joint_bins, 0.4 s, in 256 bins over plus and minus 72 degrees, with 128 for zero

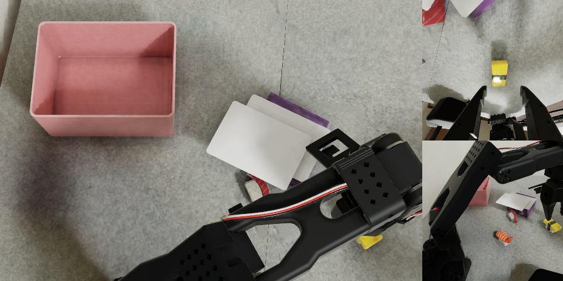R joints 56 46 -50 94 6, 148 -228 52, 1 -1 -100, 60 -80 1, 36. Camera -24 -98 675, 35 3 -94, 10 -100 0

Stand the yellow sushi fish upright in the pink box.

127 129 135 119 128 79
